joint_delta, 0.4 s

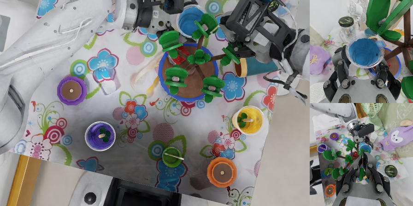R joints -8 -44 10 -95 -14 -23 36, 492 -27 295, 27 77 -58, 95 -31 3, 2. L joints 27 -71 -15 -39 60 -50 27, 534 21 146, 18 -93 -31, -98 -19 0, 74. Camera 281 65 849, 6 0 -100, 24 -97 2

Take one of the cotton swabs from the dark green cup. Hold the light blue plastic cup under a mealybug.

R496467496533491500493498 L500500500500500500500493
